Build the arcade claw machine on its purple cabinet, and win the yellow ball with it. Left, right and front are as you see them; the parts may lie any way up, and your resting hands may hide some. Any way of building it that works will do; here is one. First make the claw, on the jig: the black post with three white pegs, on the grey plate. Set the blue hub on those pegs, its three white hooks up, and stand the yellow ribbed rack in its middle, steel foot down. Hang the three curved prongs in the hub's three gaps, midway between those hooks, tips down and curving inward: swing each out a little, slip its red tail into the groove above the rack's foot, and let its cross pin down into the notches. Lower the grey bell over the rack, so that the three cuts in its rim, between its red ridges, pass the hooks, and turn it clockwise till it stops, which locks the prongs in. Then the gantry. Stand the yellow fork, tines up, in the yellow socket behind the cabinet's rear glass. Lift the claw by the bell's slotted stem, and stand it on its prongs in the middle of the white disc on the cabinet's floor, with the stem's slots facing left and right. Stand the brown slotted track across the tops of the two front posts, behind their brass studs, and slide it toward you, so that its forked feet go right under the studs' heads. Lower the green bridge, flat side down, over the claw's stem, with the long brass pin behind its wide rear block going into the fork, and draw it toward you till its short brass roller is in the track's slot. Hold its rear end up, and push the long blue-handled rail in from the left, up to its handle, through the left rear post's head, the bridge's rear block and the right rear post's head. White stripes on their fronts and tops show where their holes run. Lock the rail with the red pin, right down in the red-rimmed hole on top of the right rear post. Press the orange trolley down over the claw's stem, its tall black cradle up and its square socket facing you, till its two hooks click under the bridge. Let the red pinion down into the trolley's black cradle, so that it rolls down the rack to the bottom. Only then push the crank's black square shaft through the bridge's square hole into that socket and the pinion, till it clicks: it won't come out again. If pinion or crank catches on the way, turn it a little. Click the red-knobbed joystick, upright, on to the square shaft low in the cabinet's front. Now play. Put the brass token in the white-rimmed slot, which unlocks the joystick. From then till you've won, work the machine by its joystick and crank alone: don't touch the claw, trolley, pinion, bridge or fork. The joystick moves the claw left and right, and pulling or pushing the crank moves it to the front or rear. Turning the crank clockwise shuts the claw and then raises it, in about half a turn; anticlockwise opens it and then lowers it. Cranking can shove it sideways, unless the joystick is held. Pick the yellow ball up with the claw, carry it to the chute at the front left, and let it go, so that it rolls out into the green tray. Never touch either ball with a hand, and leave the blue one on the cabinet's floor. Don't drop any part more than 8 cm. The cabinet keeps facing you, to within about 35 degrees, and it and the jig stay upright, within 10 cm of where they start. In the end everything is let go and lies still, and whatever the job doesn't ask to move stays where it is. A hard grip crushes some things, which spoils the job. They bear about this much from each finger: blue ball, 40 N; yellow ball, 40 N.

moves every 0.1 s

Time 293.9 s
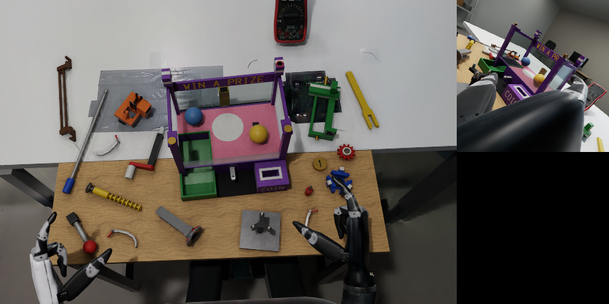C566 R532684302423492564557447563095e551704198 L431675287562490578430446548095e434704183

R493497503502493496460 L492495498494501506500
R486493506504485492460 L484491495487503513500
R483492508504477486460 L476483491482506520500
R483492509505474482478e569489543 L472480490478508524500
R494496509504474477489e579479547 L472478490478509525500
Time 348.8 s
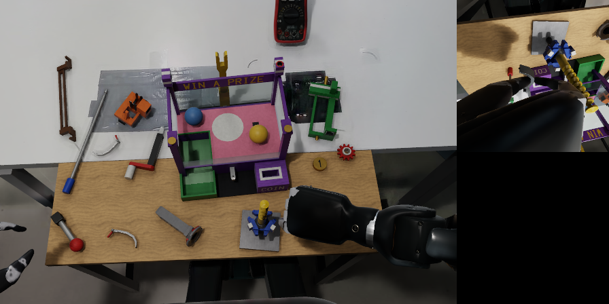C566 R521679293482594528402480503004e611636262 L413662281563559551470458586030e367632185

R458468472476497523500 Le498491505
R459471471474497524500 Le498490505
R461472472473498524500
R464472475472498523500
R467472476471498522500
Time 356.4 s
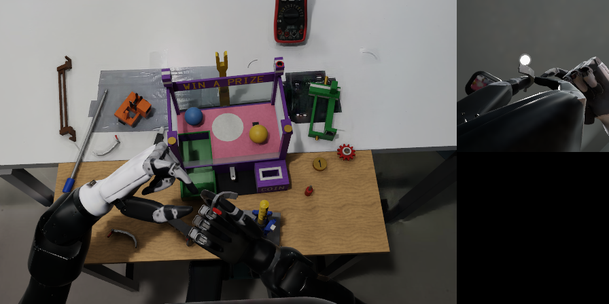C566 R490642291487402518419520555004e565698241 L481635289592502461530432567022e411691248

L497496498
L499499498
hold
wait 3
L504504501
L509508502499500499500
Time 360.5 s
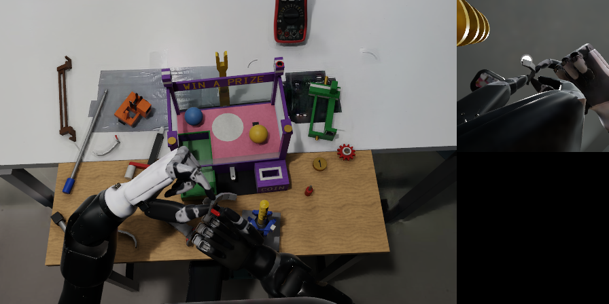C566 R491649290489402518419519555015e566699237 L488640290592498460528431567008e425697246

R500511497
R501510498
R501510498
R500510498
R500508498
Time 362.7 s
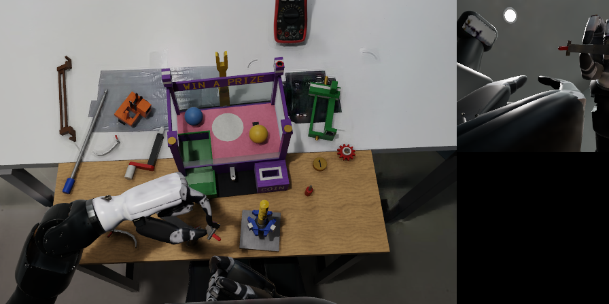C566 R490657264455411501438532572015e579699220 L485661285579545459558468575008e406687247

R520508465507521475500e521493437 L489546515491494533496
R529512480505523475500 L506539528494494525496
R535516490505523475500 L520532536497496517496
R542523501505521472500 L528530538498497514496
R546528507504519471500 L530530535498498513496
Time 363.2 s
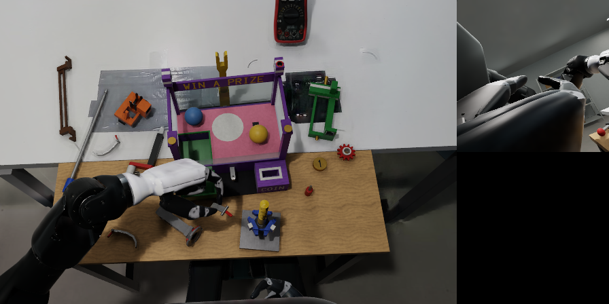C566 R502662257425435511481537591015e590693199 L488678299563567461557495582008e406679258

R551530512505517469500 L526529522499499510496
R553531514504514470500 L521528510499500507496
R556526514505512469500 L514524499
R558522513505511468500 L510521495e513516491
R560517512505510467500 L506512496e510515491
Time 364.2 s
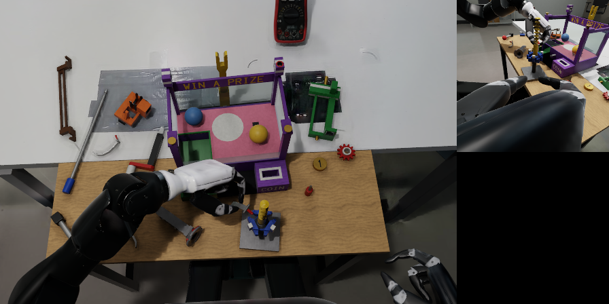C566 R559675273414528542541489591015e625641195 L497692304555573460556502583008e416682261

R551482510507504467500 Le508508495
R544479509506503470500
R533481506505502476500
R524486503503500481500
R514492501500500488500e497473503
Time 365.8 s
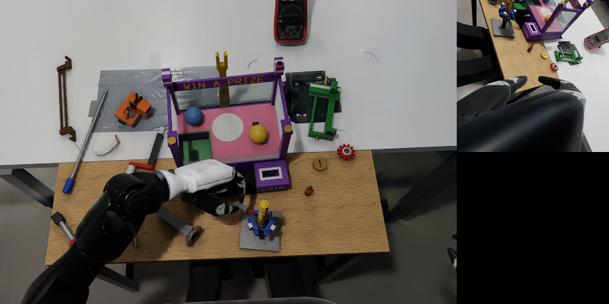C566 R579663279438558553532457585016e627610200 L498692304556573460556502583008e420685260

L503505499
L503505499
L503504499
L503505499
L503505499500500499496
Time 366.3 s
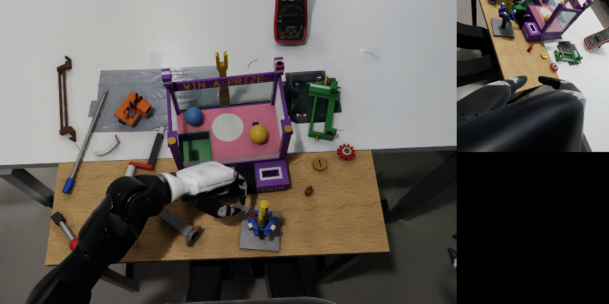C566 R579663279438558553532457585016e627610200 L498694304557572460556502583008e421687259

L503503499e506506496
L502501500e505505497
L502500499
hold
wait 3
L501501499
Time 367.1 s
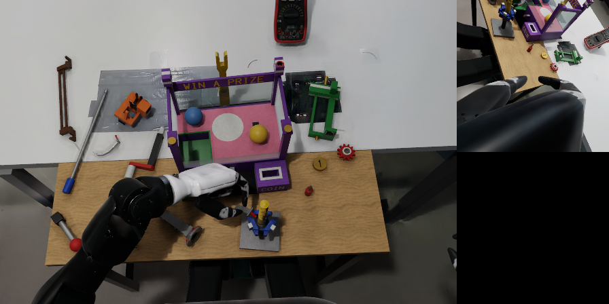C566 R579663279438558553532457585016e627610200 L499695303557572460556501583008e422688258

L502502498
L502503498
L502503499
L501503499
L501503499
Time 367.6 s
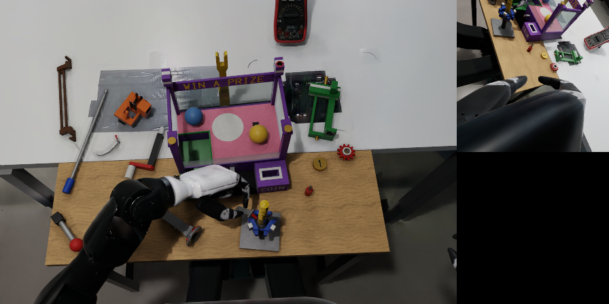C566 R579663279438558553532457585016e627610200 L500696303557572460556502583008e422689257

L501504500
L501503500
L501504500
L501504500e505505495
L501504500e505505496
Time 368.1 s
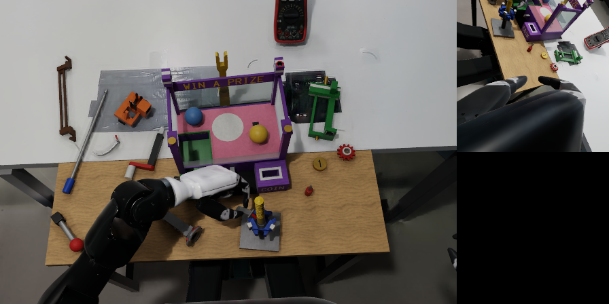C566 R579663279438558553532457585016e627610200 L500697303557572461556500583008e423690256

L500500500
hold
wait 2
L501501498
L503501497
L504501497
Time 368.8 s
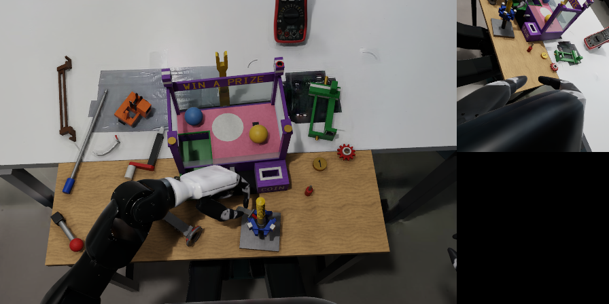C566 R579663279438558553532457585016e627610200 L500697303557572461556501583008e424690256

L504501497
L503503497
L502504499
L501504499
L501504499
L500500500
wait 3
L500501500500500500523
L500501500500500500523
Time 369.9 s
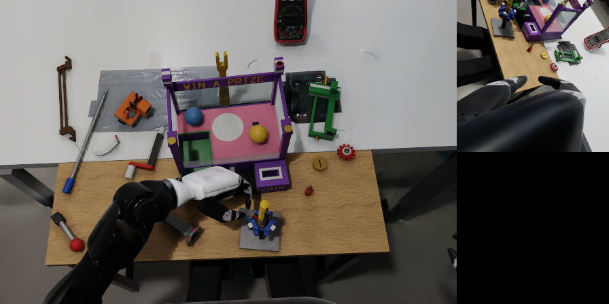C566 R579663279438558553532457585016e627610200 L501697302557572461556501583009e424690256

L500501500500500500515
L500499500500500500505
hold
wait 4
L499494501
L498489501
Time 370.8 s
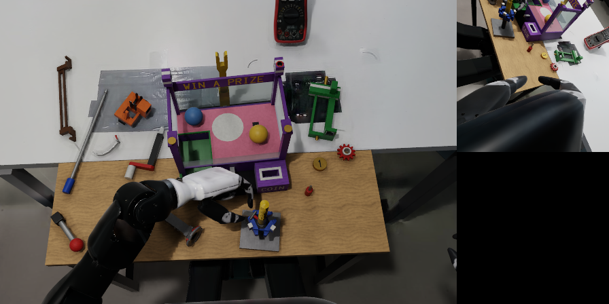C566 R579663279438558553532457585016e627610200 L501697302557572460556502583021e424690257

L497475502
L495465502
L496473504
L499488503
L500498500
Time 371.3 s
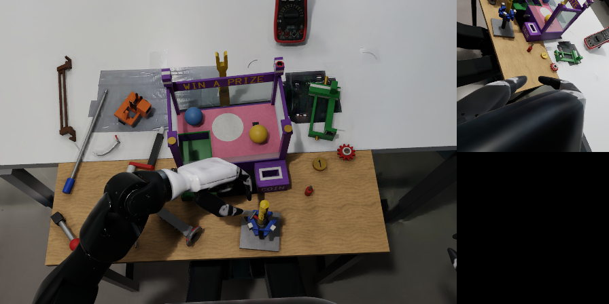C566 R579663279438558553532457585016e627610200 L500687303557572460556501583021e423686260

hold
hold
L487502499501497501495
L475506499501495502495
L459512499500491504500
L450514499500488506500
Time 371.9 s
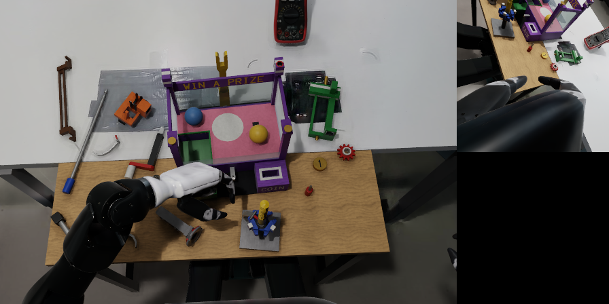C566 R579663279438558553532457585016e627610200 L490690302557574465550503587021e416687255

L443515497501487508500
L441516496501487509500
L439516496501487509500
L440516495500488509500
L439516496500488511500
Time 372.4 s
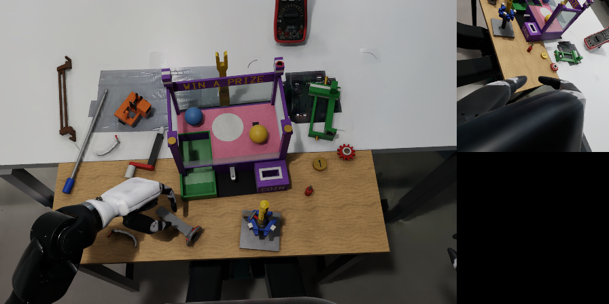C566 R579663279438558553532457585016e627610200 L465696300553582476532507594021e402688242

L439516496501488512500
L442515496501490512500
L444515496501491511500
L456516498502493509500
L466520497501494508500
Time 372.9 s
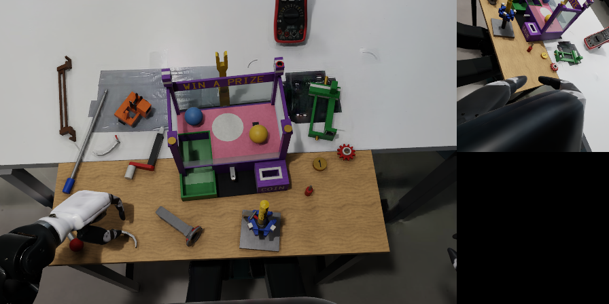C566 R579663279438558553532457585016e627610200 L439703298540590485515510598021e389683229

L484522497500497504500
L497522497
L501514499e509511494
L503507499e508508497
L502501500
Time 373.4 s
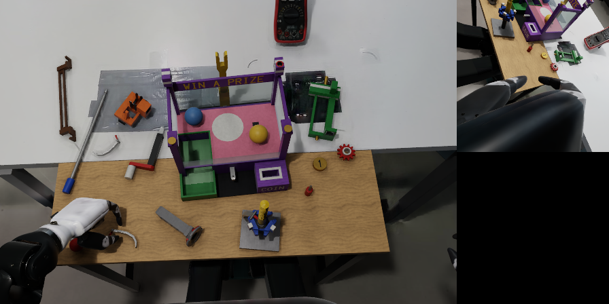C566 R579663279438558553532457585016e627610200 L436710297537592486512510599021e391686224

hold
hold
L500503500
L501506499
L502508499
L502507500
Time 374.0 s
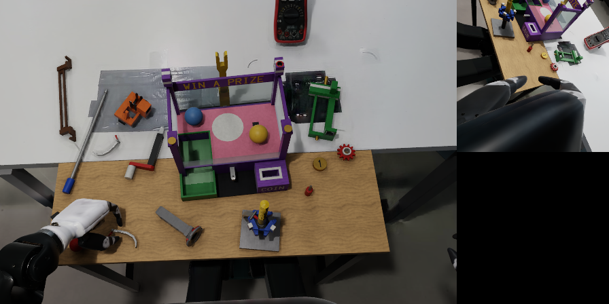C566 R579663279438558553532457585016e627610200 L435712296537592486511510599021e392687224

L502506500
L502506500500501500500e509508498
L502506500e509508498
L502505500
L500503500
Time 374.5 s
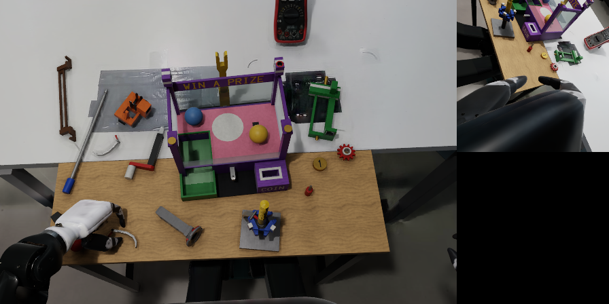C566 R579663279438558553532457585016e627610200 L436714296537592486513510599021e394689223

L500503500
L499503500
L500500500
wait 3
L499500499500500500482
L499499498500500500482
L500500498
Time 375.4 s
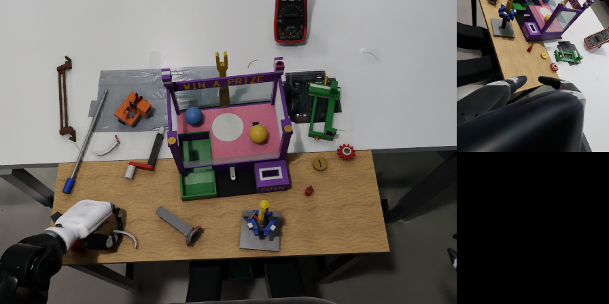C566 R579663279438558553532457585016e627610200 L436714296537592486512510599003e394689223

L500500498
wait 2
R499500500500500500509 L501491500
R500500500500500500509 L501481501
R498493508504497501506 L504467503501503498500
R496487517508494501500 L507458505502505495500
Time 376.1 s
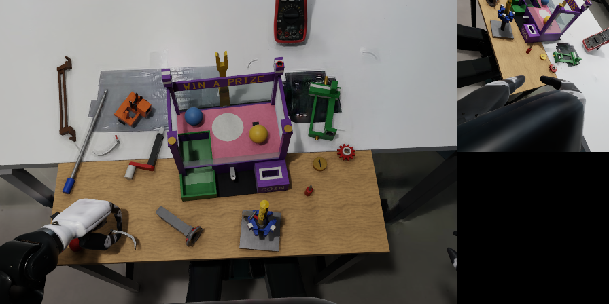C566 R579662280436556553531456584021e628611201 L438707295539590483515512598003e392687226

R490484524512490501500e503508518 L516452507503509490500
R485483527513488501500e505519517 L523449508503512486500
R477479533515486502500 L527447509504514484500e492480528
R470476537516484502500 L527447510504514483500e492478528
R459474542517481503500 L524449510504513483500
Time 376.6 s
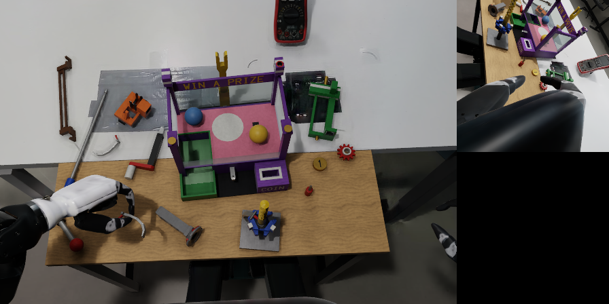C566 R572659290427549547517446582021e629621208 L450683297557578475538502592003e390679238

R449470546517478503500 L526449510504513482500
R440466546517476502500 L528448509504513481500e505486528
R433463545517475501500 L529447509504513481500e505483528
R428460540516474499500 L526449510504512481500
R427457535515475498500 L527449509504512480500
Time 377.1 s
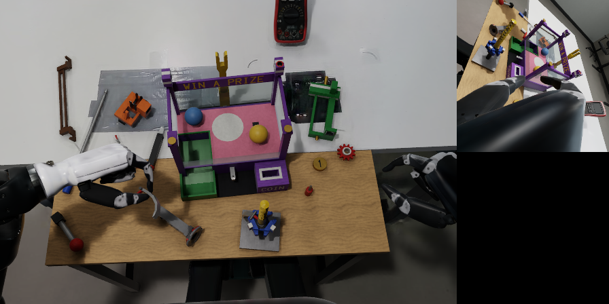C566 R551652304415543529493434575021e626643224 L463659300573557463556482581003e394674252

R428456528514476496500 L530448508504512479500e519490529
R431456522514478495500 L530447507505512478500e519488529
R437457514513480493500 L526454507504510482500
R441461508512482492500 L524460506502509483500
R442462503512483491500e466490559 L519468504502507486500
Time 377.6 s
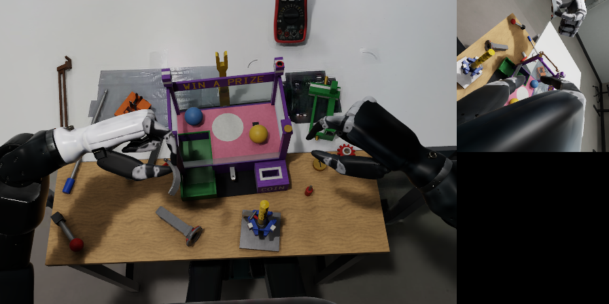C566 R522637310414551507461427556021e613647254 L475638303580535451560460569003e404671264

R442464500512483490500e463485557 L515474503502505489500
R442464496512483488500 L511479503501504492500e509494510
R442464492512483486500 L509482503501503493500e506493508
R445465488513485486500 L505490502501501496500
R448467485514486485500 L502495501
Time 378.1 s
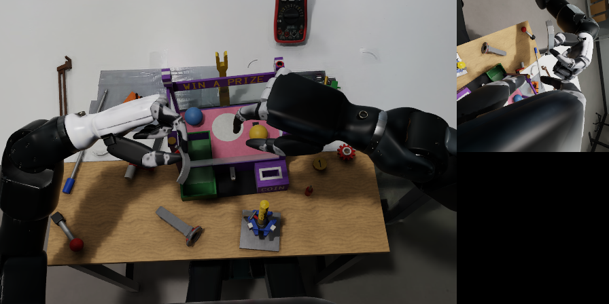C566 R497625307428569497434432531021e595637276 L479630304581528448559452565003e409670268

R456482485511490489500 L501498500
R463494488508493493500 L500498500
R474509492504497496500 L500498500
R482515495 L500497500
R491510497
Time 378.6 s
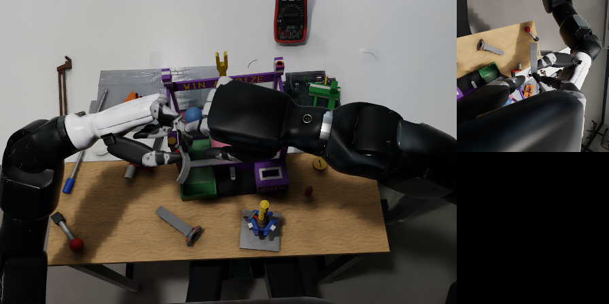C566 R484625303435576498425436519021e584631284 L479630304581527448558452565003e409670268

R496504499e495507502 Le496497500
Re497505501 Le496497500
hold
hold
hold
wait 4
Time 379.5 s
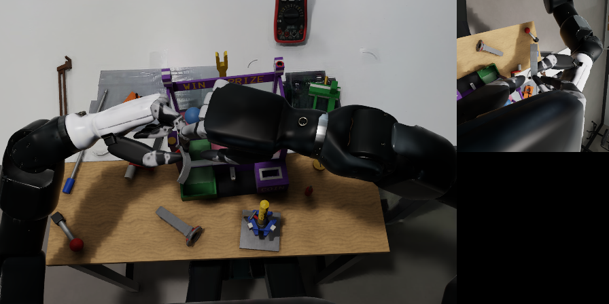C566 R483626303435576498426436519021e583633284 L480630304581527448558451565003e408669268

R497503499
R495505498
R494505497500499501500
R494505497
R494506497500500502500
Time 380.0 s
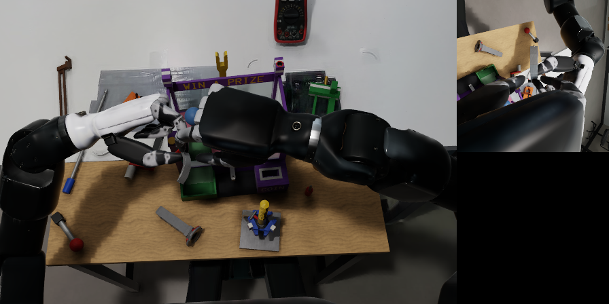C566 R481628303434575499426436519021e582634284 L480630304581527448558451565003e408669268

R494505497
R495504497
R497502499
hold
hold
hold
